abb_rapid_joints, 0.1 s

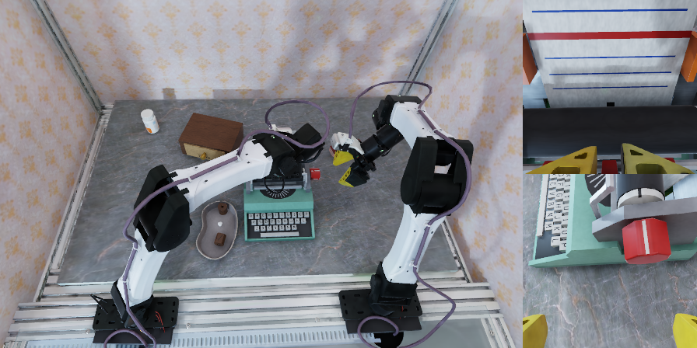R joints -7 113 92 -85 -39 -98, 327 -237 140, -15 65 -75, 98 0 -20, 70. L joints -53 121 111 -57 -26 -51, 334 -65 161, 55 -3 -84, -1 -100 3, 9. Camera -161 14 866, 56 -3 -83, -4 -100 1
T_ROB_R: MoveAbsJ [-7.0,113.3,91.9,-85.0,-38.5,-98.4], vmax, fine, tool0;
T_ROB_R: g_MoveTo 69.5;
T_ROB_L: MoveAbsJ [-53.2,120.9,110.7,-57.5,-26.0,-50.6], vmax, fine, tool0;
T_ROB_L: g_MoveTo 9.1;

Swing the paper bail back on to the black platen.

T_ROB_R: MoveAbsJ [-7.2,111.4,92.7,-85.5,-38.5,-98.5], vmax, fine, tool0;
T_ROB_L: MoveAbsJ [-52.2,123.4,109.5,-53.7,-28.2,-49.8], vmax, fine, tool0;
T_ROB_L: g_MoveTo 6.9;
